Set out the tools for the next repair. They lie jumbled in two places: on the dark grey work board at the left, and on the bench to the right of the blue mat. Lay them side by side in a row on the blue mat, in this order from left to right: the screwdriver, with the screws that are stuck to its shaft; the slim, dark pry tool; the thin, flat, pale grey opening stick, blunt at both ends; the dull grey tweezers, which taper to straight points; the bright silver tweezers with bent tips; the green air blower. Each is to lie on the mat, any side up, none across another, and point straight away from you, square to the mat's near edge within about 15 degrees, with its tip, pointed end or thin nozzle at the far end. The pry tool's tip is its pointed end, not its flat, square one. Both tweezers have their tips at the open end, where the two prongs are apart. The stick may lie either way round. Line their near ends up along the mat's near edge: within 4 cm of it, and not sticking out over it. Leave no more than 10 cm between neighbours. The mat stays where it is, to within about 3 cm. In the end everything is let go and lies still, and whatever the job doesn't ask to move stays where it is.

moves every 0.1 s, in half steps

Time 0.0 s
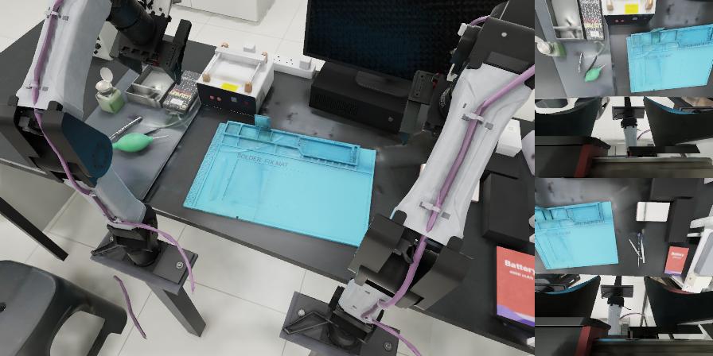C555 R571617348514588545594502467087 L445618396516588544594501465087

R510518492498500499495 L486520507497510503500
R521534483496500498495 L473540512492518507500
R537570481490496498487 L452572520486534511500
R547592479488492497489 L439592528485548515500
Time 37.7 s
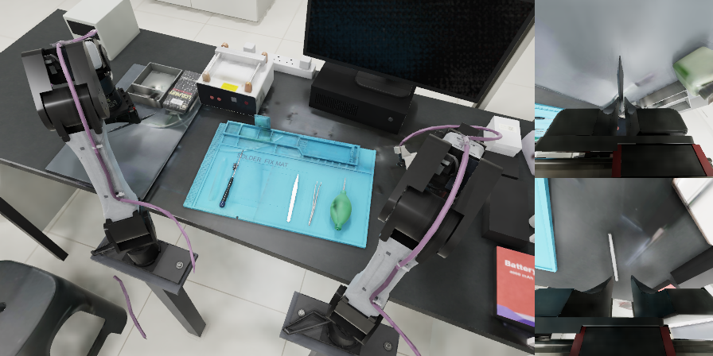C555 R592685344506600507597493524034 L409680425496599511451489586009

L504478511506502501491
L503492503
hold
hold
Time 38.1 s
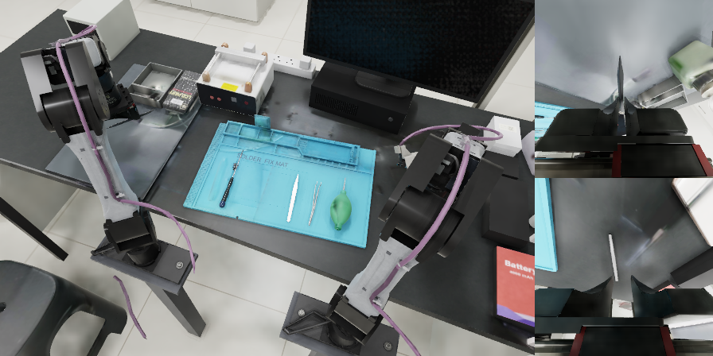C555 R592685344505600507597494524034 L409678425496599512451487586009

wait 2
R489512504497498503500 L526502481496516498491
R479524508493496506500 L548504460492534499491
R475538502488496508500 L582498438491562500491
R475546497487496510500 L603498421490582502491
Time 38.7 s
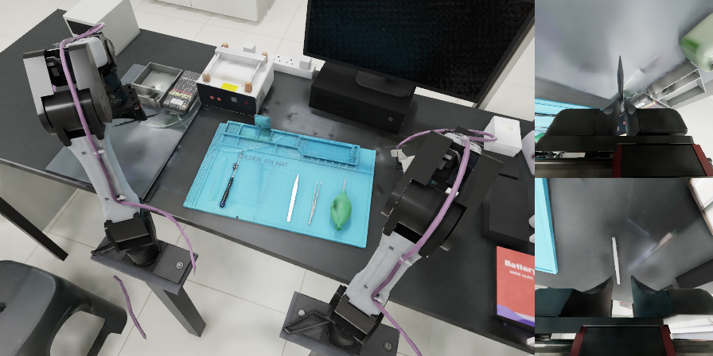C555 R590689344501600502597498525034 L417675421497599512468488594009

R481542494487498510500 L617504414490598502491
R484538493488500508500 L619508411492604503491
R485528495490500507500 L620514409491608505491
R488520497494500504500 L617518406491610505491
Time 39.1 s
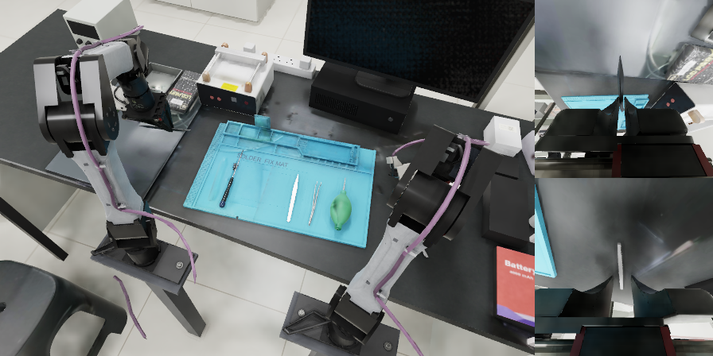C555 R589694342497600497597503525034 L438674409501599511521489597009

R488520497494500504500 L614518407491610505491
R488520497 L610518407492608507491
R486520496 L607518408494608508491
R486520496 L604518409494606508491
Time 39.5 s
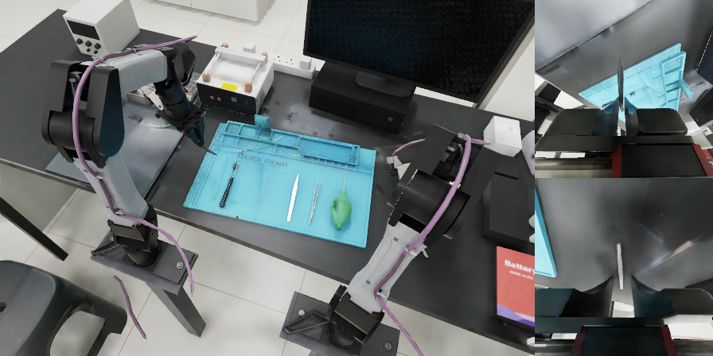C555 R589694342497600496597504525034 L459674396504599510572490569009

R486520496497498503485 L606520416496604509491
R488520497497498503485 L606522425496604509491
R483520494496498505473 L605536427498602510491
R476518494497498507480 L604550430500602511492
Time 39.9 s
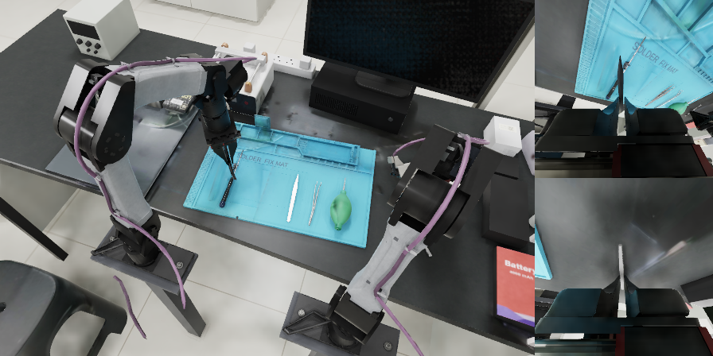C555 R590694343500600496597501525008 L476674383506600507596492526009

R475518491496500509493 L589572439498590510491
R475518491496500509495 L571584449497578512491
R483488503505500502495 L532588464490552517491
R490458513515500496495 L504586471487534520491
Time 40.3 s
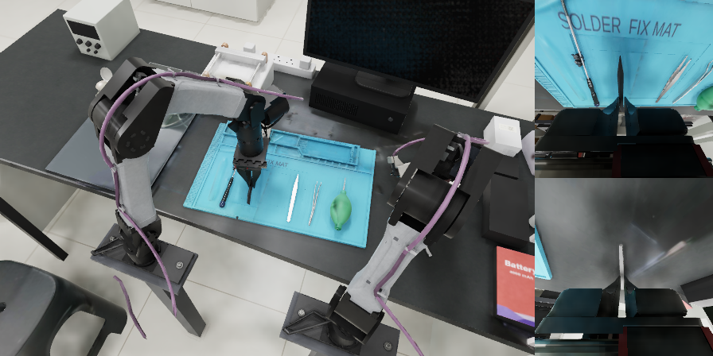C555 R590694343500600496597501526006 L490686372504600502598497480009

R498436523524500491495 L490568489489516519491
R508416530529500484495 L487552494492510514491
R513420525525502483495 L490534498495506511491
R513432521520502485495 L493524501499504508492
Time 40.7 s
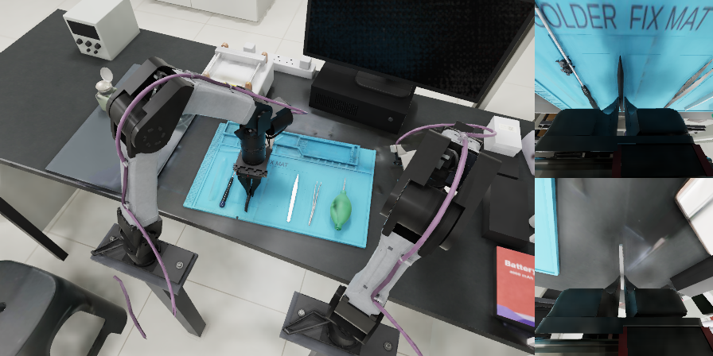C555 R591686347504600507596495526006 L489692371499600497597501476009

R511450516514502489495 L494520504499502506514
R510458513511502490495 L496518505500502504507
R510460513511502490495 L496518505500502504521
R510460513511502490495 L494518504500502504514
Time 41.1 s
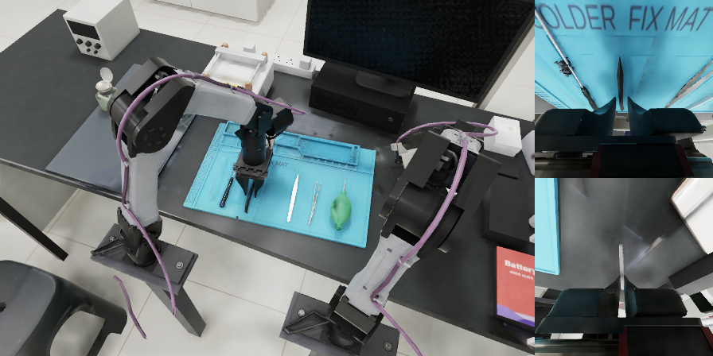C555 R591686347504600507596494526006 L489692371498600497597501476026

R510460513511502490495 L494514504500502504510
R508462512511502490495 L497512503
R508468510509502491495 L497512501
R506480507505502494495 L497512501
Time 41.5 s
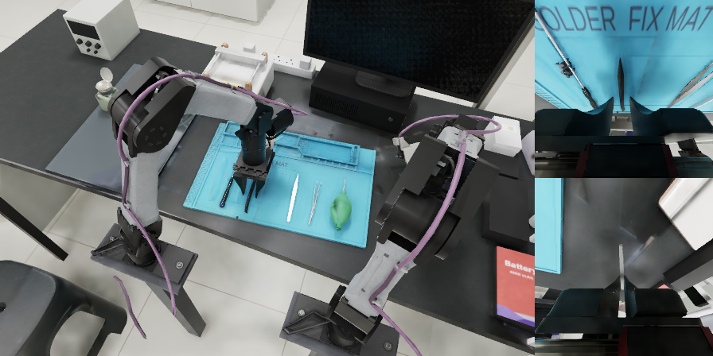C555 R591681348508599512596490525006 L489692371498600497597502474031

R505492502 L503492508506498496500
L511470514511498490500
L516448518516500483500
L520426520521500477500
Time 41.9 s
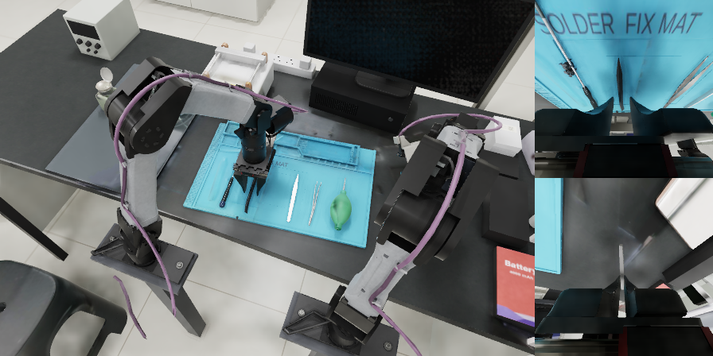C555 R592681349508599512596489524006 L490689372501600501597499474032

L518428519521500479500
L513442515516500483500
L506466507509500491500
L503478503505500494500
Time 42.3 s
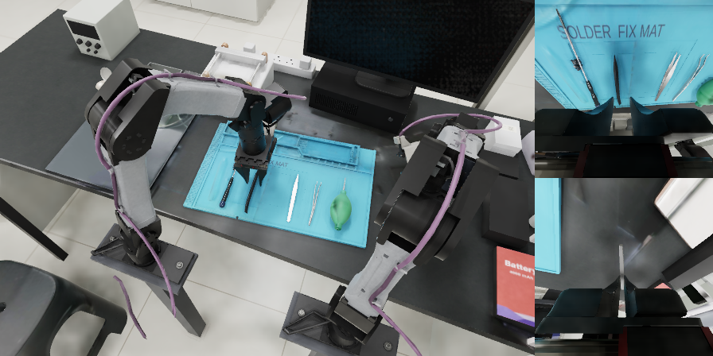C555 R592681348509599512596488524006 L492683374508599507596494474032

L503482503505500494500
L503480503505500494500
L503482503504500495500
L503482503504500495500
L501486503
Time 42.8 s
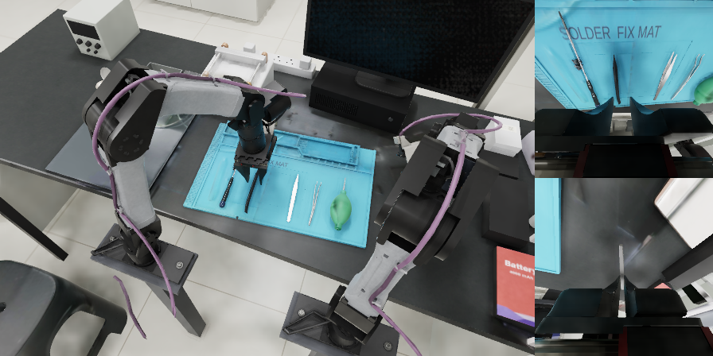C555 R592681348509599512596488524006 L492682374510599509596493474032

L501490503
L499496502
hold
hold
R475488506499502502495 L473488512
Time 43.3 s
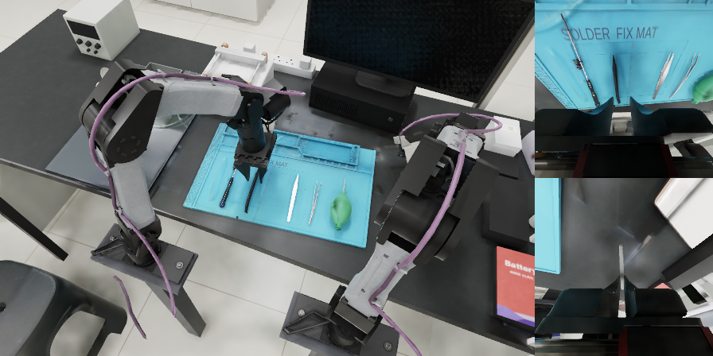C555 R592681348509599512596488524006 L492681374511599509596492474032

R450476513498506504495 L448476523498496504500
R411466523499514506495 L412462535496496505500
R385464532499522506495 L390456545496498505500
R363484533496530509495 L376460552494502504500
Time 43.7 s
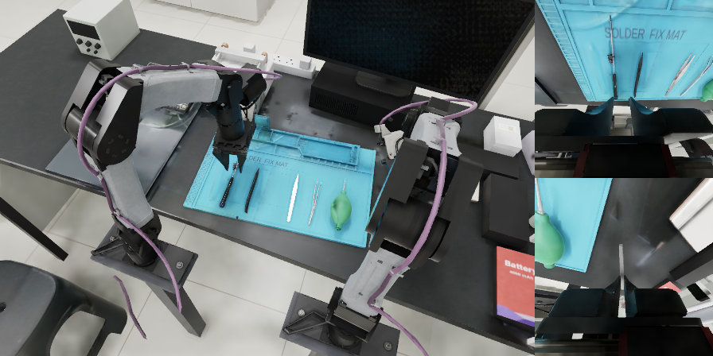C555 R576675353506599511597491523006 L477675380506600507598496479032

R354504533491536509495 L369464553494506504500
R350514531491540511495 L365478551489510506500
R350514531491544511495 L364486549486512507500
R350520531491546511495 L367486548487514505500
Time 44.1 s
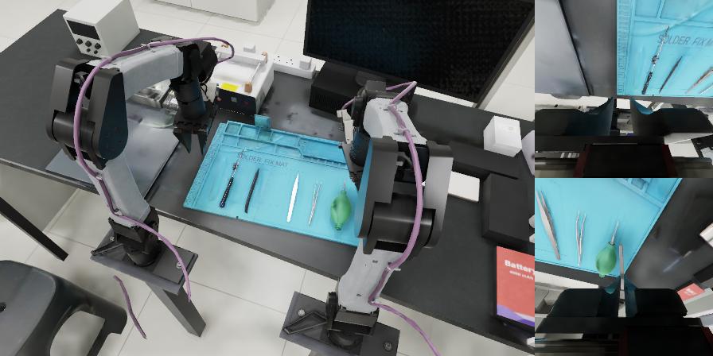C555 R551673360503600510599496512006 L453668389501600503598499481032

R346524530491546511495 L369488547487514505500
R346526530491546511495 L389490538488514503500
R346526530489544510495 L410492534489512504500
R352542528489544510495 L448502518490512502500
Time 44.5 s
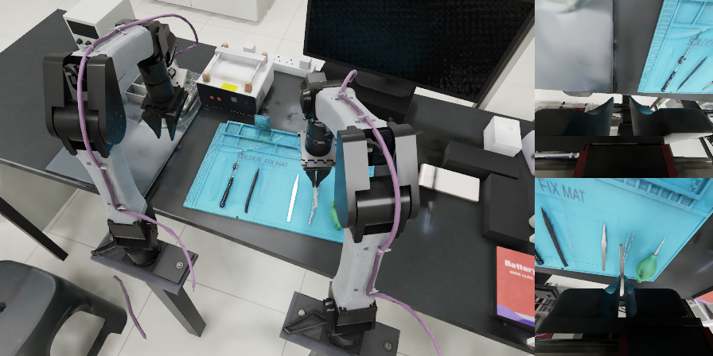C555 R528674366500600509600500498006 L437664396500600501598500479032

R356556528490542508495 L474512508493508501500
R378578518488538508495 L492514499491506500500
R398590513485534504495 L493514497491502500500
R440592497480526500495 L495514498491500500500
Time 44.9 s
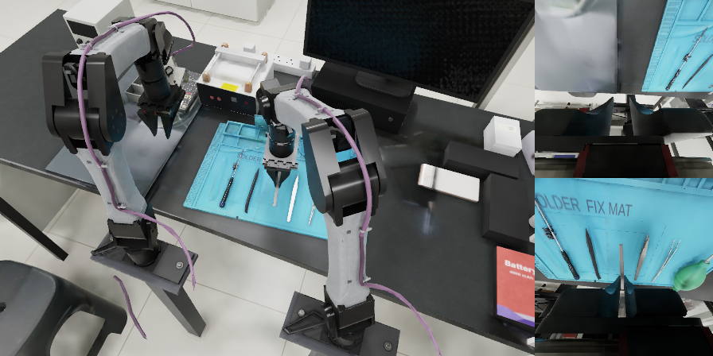C555 R505683372498600507598503482006 L434664397499600500597501475032

R468590488477520496495 L495516498492498499500
R490572483479512497495 L496512498494498499500
R496558485482508496495 L498506499
R499542488487504499495 L501504498
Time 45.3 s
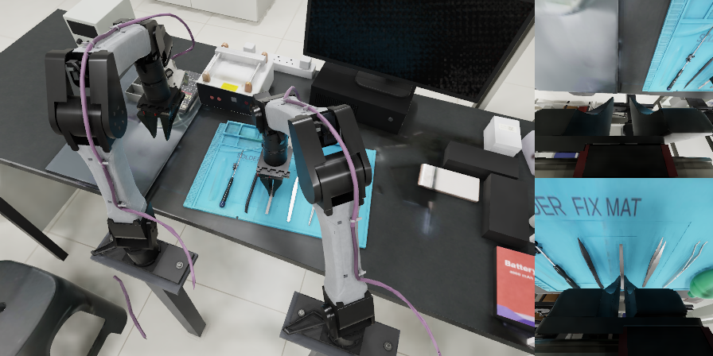C555 R503691371500600500597500476006 L434666397499600497597500475032

R500532491489504500495
R500526491491502500514
R500526491492502499510
R498526490492502499524
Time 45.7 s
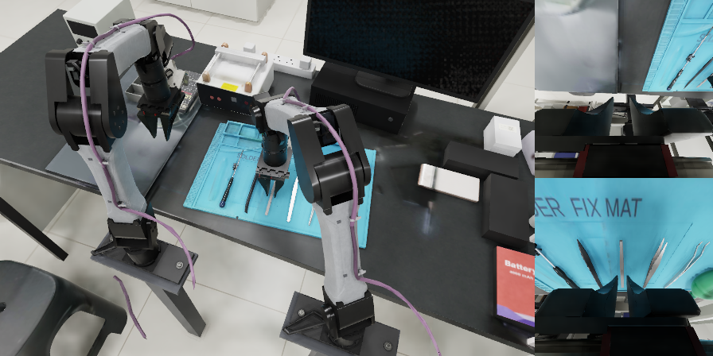C555 R503691371500600499597500476019 L434666397499600497597500475032

R500526491492502499516
R500522491494500499510
R501514494
R500512496
R501512494
R497490501503500503500
R494466508511500505500
R492444514516500507500
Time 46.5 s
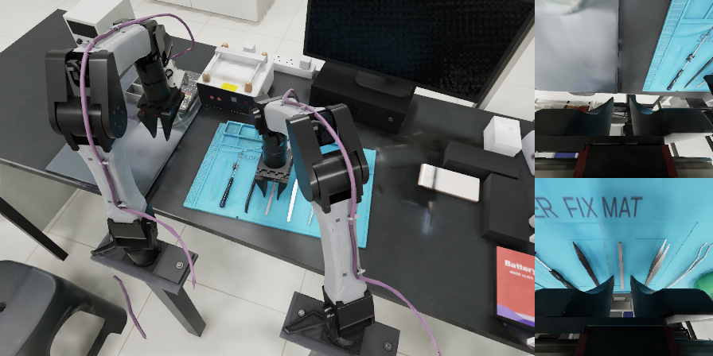C555 R503692370500600498597499475032 L434666397499600497597500475032

R489422519524500511500
R492420518524498511500
R493430515520498509500
R497456507513498506500
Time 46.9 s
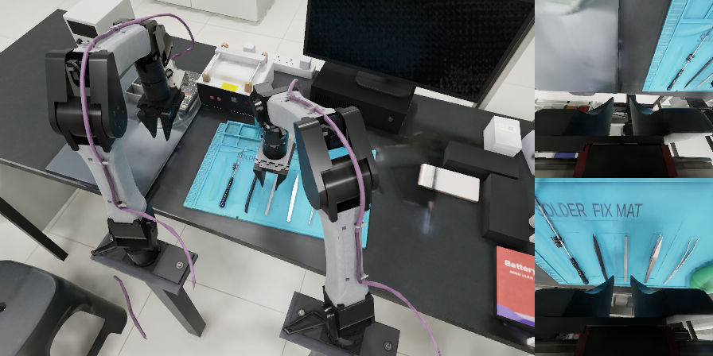C555 R502684373496600507597505475032 L434666397499600497597500475032

R498470504509498504500
R498474504508498501500
R498474504508498501500
R500474504508498501500
R500474504507498503500
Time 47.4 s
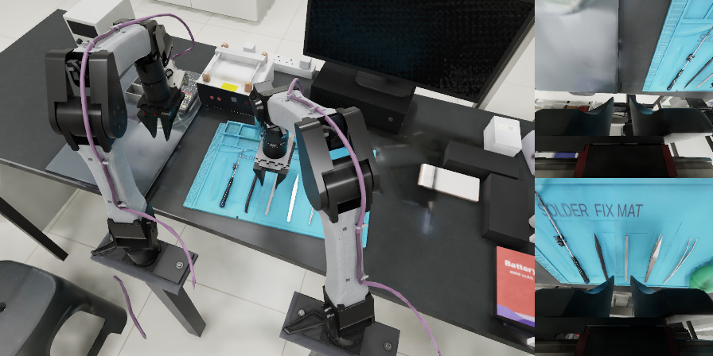C555 R502684373496600508597506475032 L434666397499600497597500475032

R499478502505498502500
R500486500
hold
hold
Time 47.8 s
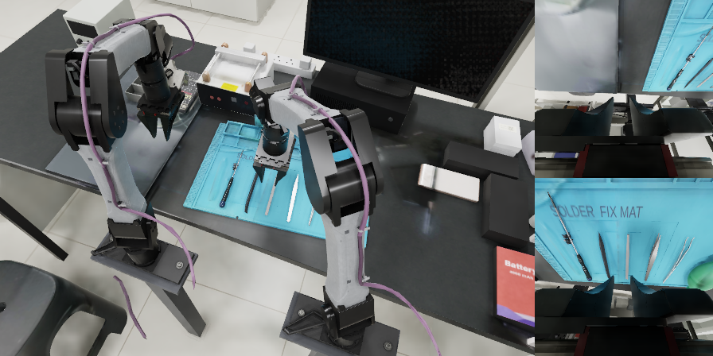C555 R501681373495599511597508476032 L434666397499600497597500475032

hold
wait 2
R530496483496502498500
R558492469493504497500
R592480451491502496500
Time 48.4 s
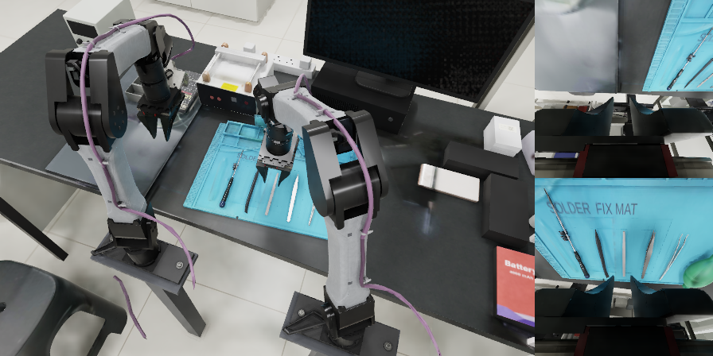C555 R505678371495599510597507475032 L434666396499600497597500475032

R619474439488502497500
R632478434488500497500
R636482432488496497500
R638490428487494499500
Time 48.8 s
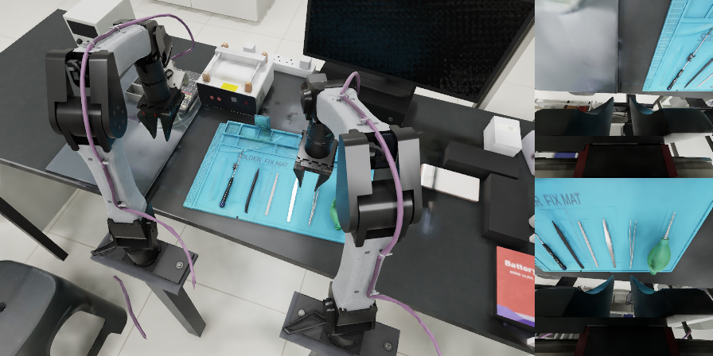C555 R527671363497600506596505471032 L434666396499600497597500475032

R637494425487492499500
R635496424487490499500
R632494425487490499500
R632488434489488500500
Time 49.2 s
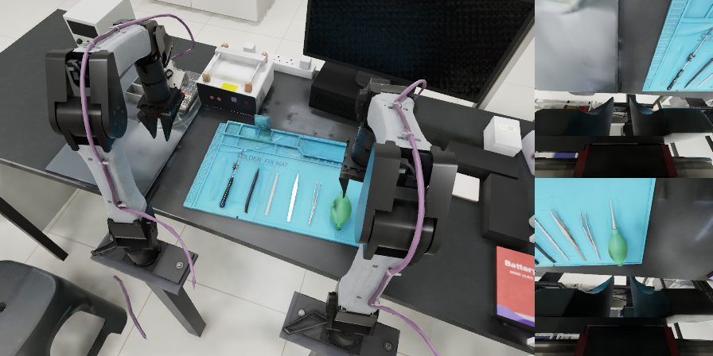C555 R547668354497600503595503469032 L434666396499600497597500475032

R633480443492488499500
R613488454492488499500
R595494470492488499500
R557504482492488499500
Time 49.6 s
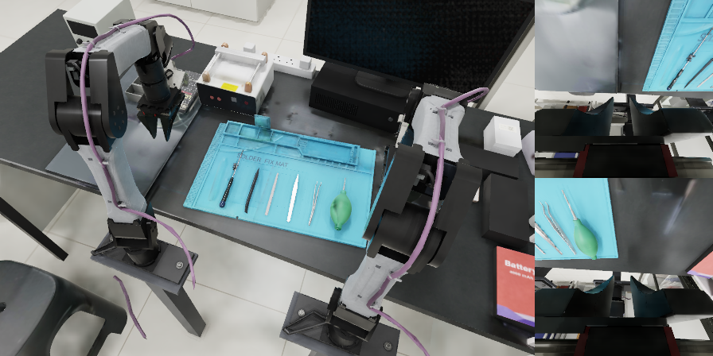C555 R567664345497600501596503471032 L434666396499600497597500475032

R530512492491490500500
R513518495491494500500
R511518496493498501500
R509516495493500501500
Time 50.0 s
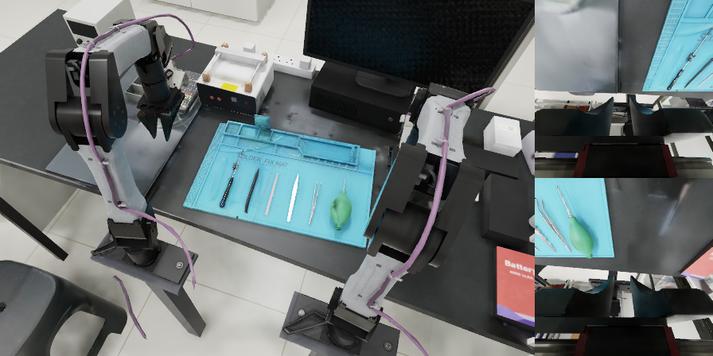C555 R569664345497600500597503475032 L434666396499600497597500475032

R507516494490500502500
R506514496493502501500
R505508498
R504502500
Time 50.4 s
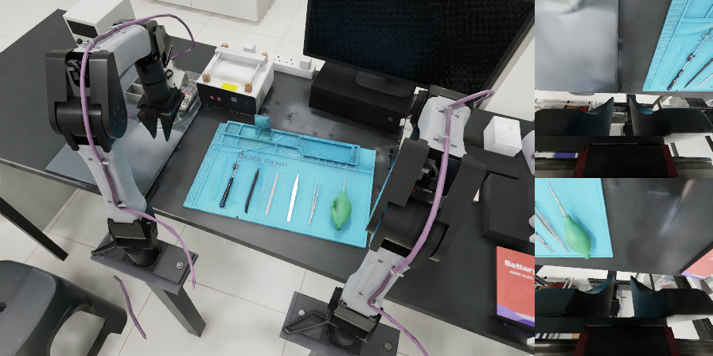C555 R569665344496600497597503474032 L434666396499600497597500475032

hold
hold
hold
hold
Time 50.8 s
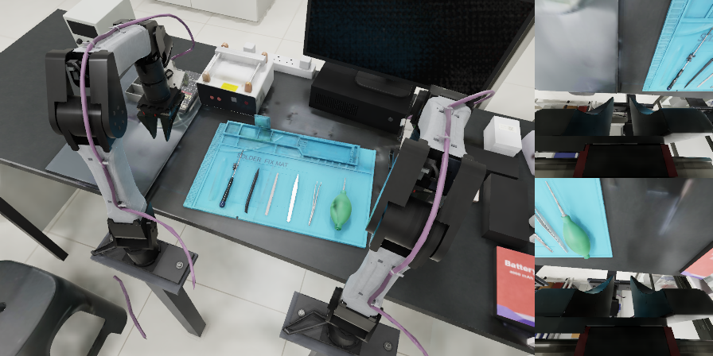C555 R570665344496600497597503474032 L434666396499600497597500475032

hold
hold
hold
hold
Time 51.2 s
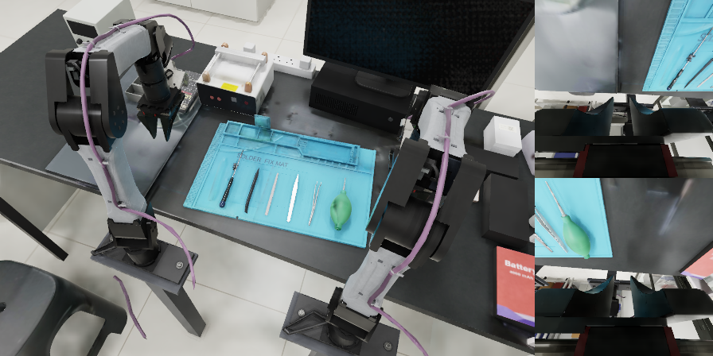C555 R570665344496600497597503474032 L434666396499600497597500475032

hold
hold
hold
hold
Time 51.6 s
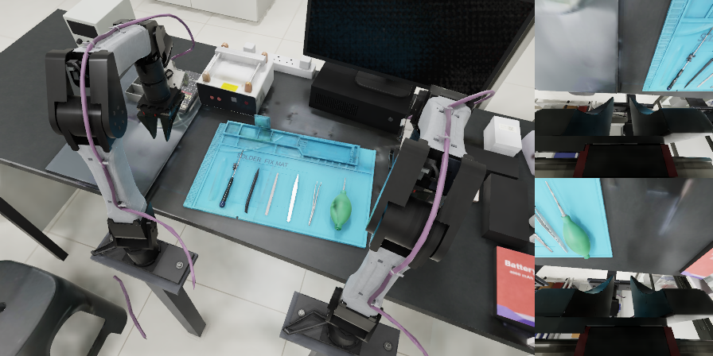C555 R570665344496600497597503474032 L434666396499600497597500475032

done
